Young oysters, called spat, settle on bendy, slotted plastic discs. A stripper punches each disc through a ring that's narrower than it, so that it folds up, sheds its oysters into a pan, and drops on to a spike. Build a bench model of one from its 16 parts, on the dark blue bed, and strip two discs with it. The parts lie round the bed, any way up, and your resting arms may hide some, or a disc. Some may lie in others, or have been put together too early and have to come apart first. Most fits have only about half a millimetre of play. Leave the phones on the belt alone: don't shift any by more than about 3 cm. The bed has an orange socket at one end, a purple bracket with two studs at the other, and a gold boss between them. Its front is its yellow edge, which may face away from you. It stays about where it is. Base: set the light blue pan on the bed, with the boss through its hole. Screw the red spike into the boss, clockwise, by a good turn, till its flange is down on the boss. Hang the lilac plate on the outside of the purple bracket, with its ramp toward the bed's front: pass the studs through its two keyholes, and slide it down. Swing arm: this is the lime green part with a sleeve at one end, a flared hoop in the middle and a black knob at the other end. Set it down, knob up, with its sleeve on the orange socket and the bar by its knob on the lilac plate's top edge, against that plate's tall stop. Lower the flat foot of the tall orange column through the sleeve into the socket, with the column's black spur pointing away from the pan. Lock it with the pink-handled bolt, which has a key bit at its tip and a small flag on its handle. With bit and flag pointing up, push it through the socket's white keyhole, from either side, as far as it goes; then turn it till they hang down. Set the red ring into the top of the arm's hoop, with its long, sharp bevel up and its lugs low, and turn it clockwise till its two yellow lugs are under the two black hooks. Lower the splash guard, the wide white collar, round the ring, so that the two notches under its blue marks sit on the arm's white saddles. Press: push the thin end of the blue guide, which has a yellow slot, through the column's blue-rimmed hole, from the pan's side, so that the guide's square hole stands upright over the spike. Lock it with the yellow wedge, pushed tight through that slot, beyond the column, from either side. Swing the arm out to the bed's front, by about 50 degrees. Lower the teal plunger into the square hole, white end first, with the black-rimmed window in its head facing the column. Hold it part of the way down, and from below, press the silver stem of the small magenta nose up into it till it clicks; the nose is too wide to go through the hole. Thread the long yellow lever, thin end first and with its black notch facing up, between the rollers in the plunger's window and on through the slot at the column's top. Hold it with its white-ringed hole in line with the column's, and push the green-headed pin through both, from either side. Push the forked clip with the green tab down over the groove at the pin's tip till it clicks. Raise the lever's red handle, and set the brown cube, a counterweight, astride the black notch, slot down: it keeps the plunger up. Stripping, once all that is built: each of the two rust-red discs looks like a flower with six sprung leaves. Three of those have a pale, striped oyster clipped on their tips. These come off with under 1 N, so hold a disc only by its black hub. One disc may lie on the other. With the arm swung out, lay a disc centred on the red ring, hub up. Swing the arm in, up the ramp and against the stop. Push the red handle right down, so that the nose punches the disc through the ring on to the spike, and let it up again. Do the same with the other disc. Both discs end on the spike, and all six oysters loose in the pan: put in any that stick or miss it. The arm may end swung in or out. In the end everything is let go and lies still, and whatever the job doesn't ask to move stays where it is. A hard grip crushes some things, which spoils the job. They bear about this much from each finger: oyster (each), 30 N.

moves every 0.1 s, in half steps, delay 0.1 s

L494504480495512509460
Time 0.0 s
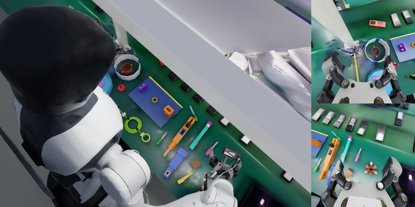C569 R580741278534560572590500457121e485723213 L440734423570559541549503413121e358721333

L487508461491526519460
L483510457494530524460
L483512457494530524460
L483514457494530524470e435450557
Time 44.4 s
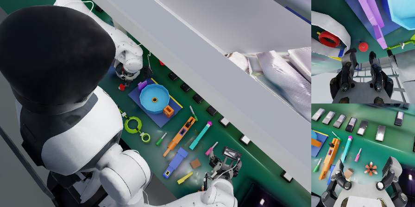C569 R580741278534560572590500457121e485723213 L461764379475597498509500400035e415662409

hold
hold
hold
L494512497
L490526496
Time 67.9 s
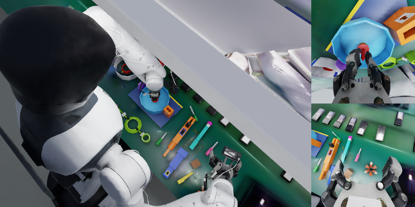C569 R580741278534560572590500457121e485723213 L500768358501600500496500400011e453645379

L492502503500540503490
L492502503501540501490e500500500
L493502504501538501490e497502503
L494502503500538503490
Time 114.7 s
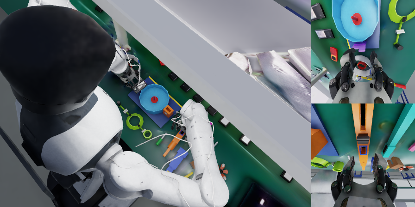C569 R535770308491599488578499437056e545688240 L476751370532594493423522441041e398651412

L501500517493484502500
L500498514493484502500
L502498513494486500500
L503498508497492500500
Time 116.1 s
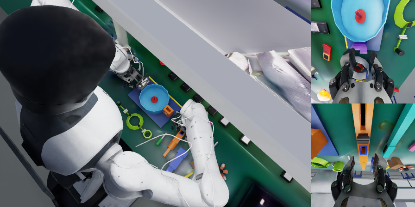C569 R535770308491599488578499437056e545688240 L477757372532594492430518431041e400654412

L503514500
L503512500
L503512500
L504512498
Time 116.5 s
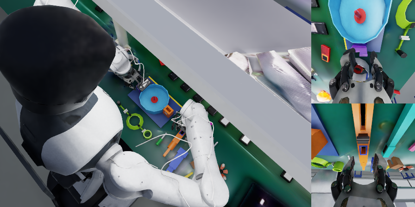C569 R535770308491599488578499437056e545688240 L478759372532594492430518431041e402655412

L503512497
L501506499500500500460
L500502500500500500460
L500500500500500500473
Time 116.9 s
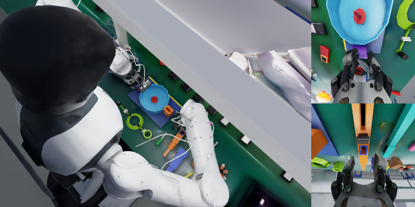C569 R535770308491599488578499437056e545688240 L478760372532595492430518431024e403656412

L500500500500500500478
L500500500500500500478
L500500500500500500478
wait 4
L503498503493500504490
L506496505488500510490
L506496508486500512490
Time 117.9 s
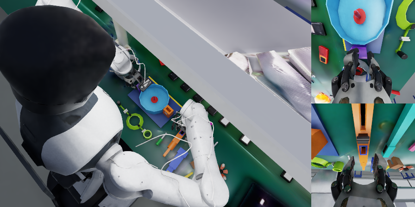C569 R535770308491599488578499437056e545688240 L479760372528595488429512430024e403656412

L506494508486500509490
L504496504493500504490
hold
hold
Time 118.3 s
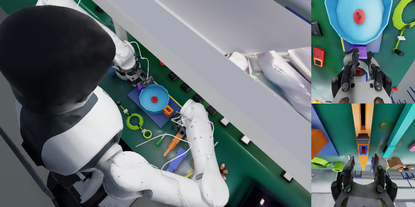C569 R535770308491599488578499437056e545688240 L479760373524595482429505430024e404656412

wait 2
L501502501499500501490
L503506503497500503490
L503508503497500503490
L503508503497500503490
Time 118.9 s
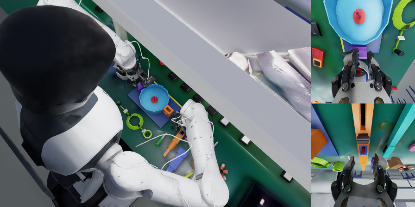C569 R535770308491599488578499437056e545688240 L480760373523595481429503430024e405656411

L501504501
hold
hold
hold
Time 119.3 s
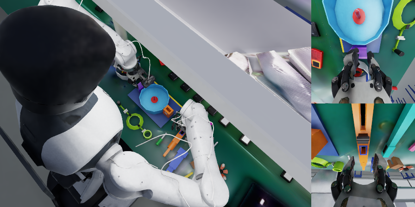C569 R535770308491599488578499437056e545688240 L480761373522595480429501430024e405656411

hold
L501502501500500500514
L500502503500500500514
L500502503500500500511
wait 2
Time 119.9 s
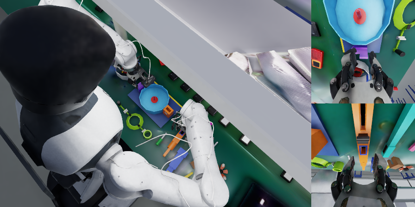C569 R535770308491599488578499437056e545688240 L480761374522595480429502430036e405656411

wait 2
L492472506
L486442512
L480432481506500505512
L473438444513502512512
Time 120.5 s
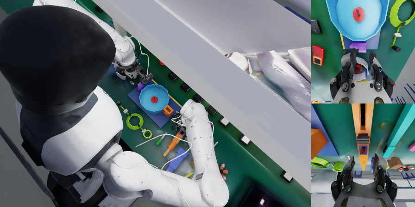C569 R535770308491599488578499437056e545688240 L476753374519596482430500429040e403652411

L469464425513506512508
L472486430512506508500
L473496439509504508500
L474510440509502511500
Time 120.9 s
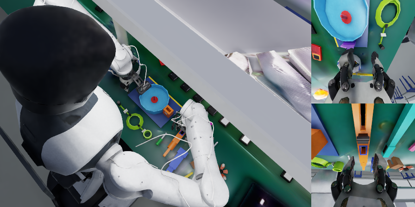C569 R535770308491599488578499437056e545688240 L470749360511599489428500430048e410649410

L473522441512502511500
L471526443509504511500
L473536447509504511500
L477546454509502511500
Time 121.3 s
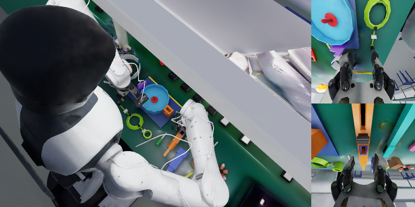C569 R535770308491599488578499437056e545688240 L465754350504600497428501431048e422651406

L479546461507504510500
L488528478504502507500e542512479
L492526485506500505500e535508480
L497530492507500504500
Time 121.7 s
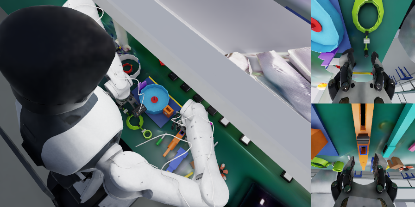C569 R535770308491599488578499437056e545688240 L462761344498600502427500432048e431656402

L493530490504502504500
L496524493504500504500
L497518494
L497514494502500504500
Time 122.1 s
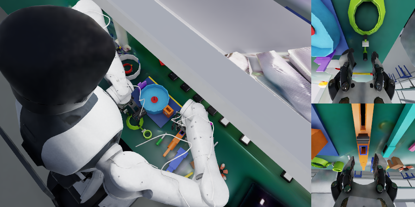C569 R535770308491599488578499437056e545688240 L461766343495600504427500432048e436659399

L498512496
L498512496
L497512494501500501500
L498510496503500503500
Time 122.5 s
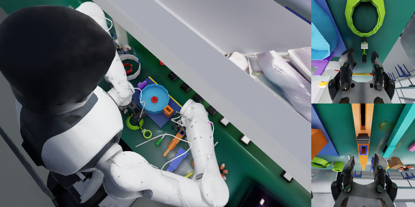C569 R535770308491599488578499437056e545688240 L461769342494600505427499432048e438661398

L498510496
L499506499
hold
hold
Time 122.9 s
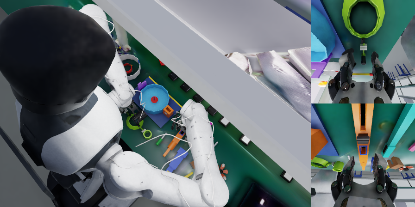C569 R535770308491599488578499437056e545688240 L460770341493600506426498432048e439662396

hold
L500512500
L499526501
L497520500
L497518500
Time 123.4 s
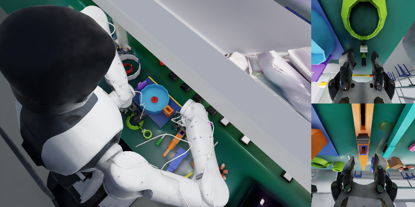C569 R535770308491599488578499437056e545688240 L460773341493600506427499432048e439664396

L497520500
L497516500
L497512500
L500512500
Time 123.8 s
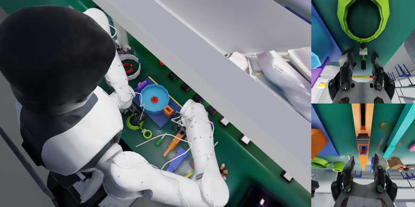C569 R535770308491599488578499437056e545688240 L460776342493600506426499432048e439666396

L497512500
L500508500
L500508500
L500510500
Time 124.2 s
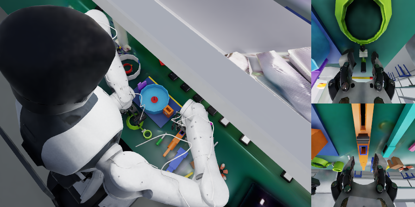C569 R535770308491599488578499437056e545688240 L460778342493600506427499432048e440667395

L497510500
L497510500
L500506500
hold
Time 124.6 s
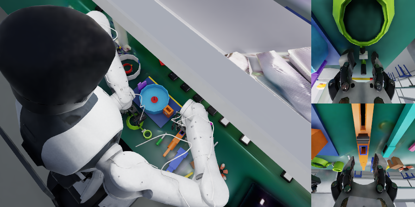C569 R535770308491599488578499437056e545688240 L460780342493600506427499432048e440668395

hold
hold
hold
L499500499500502500460
L499500499500502500460
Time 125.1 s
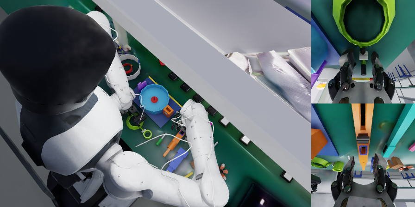C569 R535770308491599488578499437056e545688240 L460780342493600506426499432036e440668395

L500500500500500500465
L500500500500500500476
L500500500500500500476
L500500500500500500476
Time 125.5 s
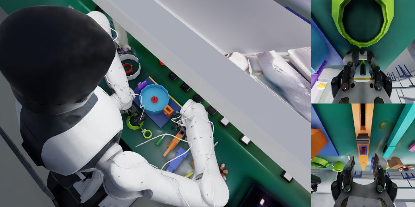C569 R535770308491599488578499437056e545688240 L460780342493600506426499432026e440667395

L500488500
L500476500
L503458500
L504446501
L504464501
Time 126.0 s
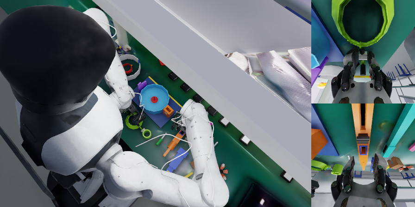C569 R535770308491599488578499437056e545688240 L459773342492600506426498433026e439664396

L504486501
hold
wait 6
L492464523
L483428547
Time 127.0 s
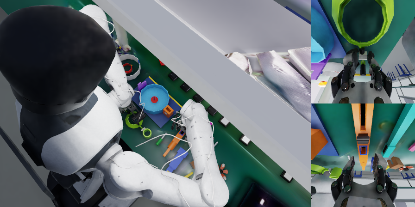C569 R535770308491599488578499437056e545688240 L458769343492600506426498432026e435659399

L486410561
L488410560
L492412564501498499490
L495412567
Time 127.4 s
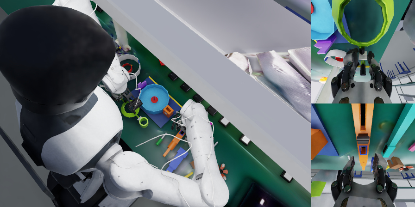C569 R535770308491599488578499437056e545688240 L455751355492599506427498432026e421646405

L504416572
L510420575e421438503
L524430580e438446496
L538436588503496497490
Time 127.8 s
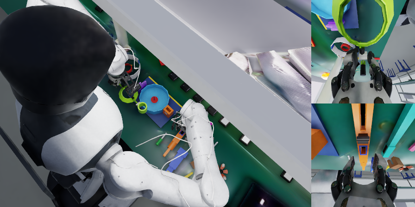C569 R535770308491599488578499437056e545688240 L456735370492600506426498433026e408635407

L553472569
L562504547
L559520533
L554534515e556508490
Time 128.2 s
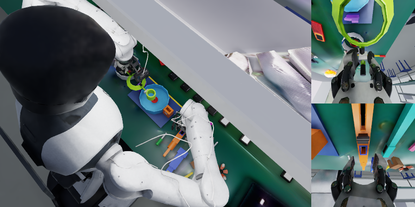C569 R535770308491599488578499437056e545688240 L467733381493600506428499431026e409634406

L551548498e565516487
L547556494
L542558487
L540558480500498500490
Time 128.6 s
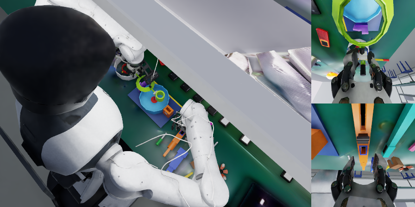C569 R535770308491599488578499437056e545688240 L478742380493600507428500431026e420638404

L536556479
L521536487
L515530487
L517530488
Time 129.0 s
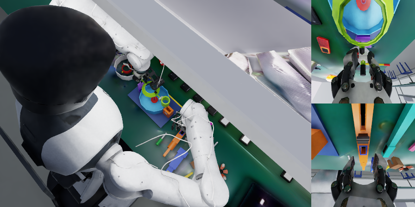C569 R535770308491599488578499437056e545688240 L483750377493600507428500430026e429643401

L514530485
L512524490
L510520493
L508516494
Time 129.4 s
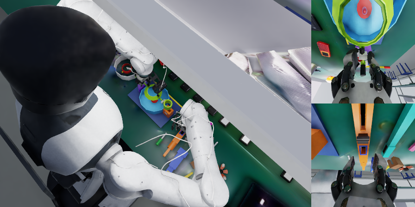C569 R535770308491599488578499437056e545688240 L486755374493600506428500430026e432647400

L505514494
L505512494
L506510497
L506510497
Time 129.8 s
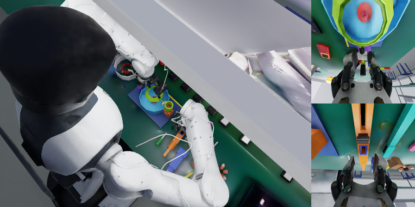C569 R535770308491599488578499437056e545688240 L487757373493600506428499430026e434648399

L506512497
L503510497
L501504499
hold
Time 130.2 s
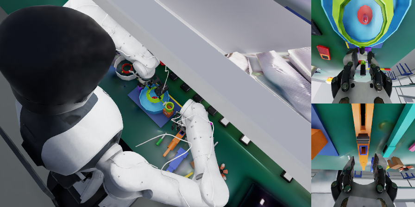C569 R535770308491599488578499437056e545688240 L487758373493600506428499430026e435649399

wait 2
L499506499499498499490
L497510497
L494512497
L496512496
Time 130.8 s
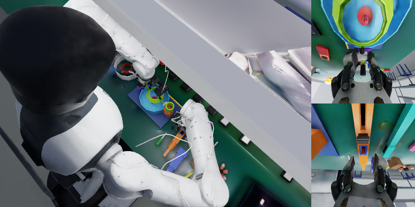C569 R535770308491599488578499437056e545688240 L487760372494600506429500430026e435650399

L496512496
L496512496
L497508497
hold
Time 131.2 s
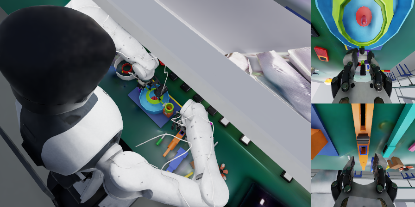C569 R535770308491599488578499437056e545688240 L487761372494600506429500430026e435651399

hold
hold
L497500500
L496500502
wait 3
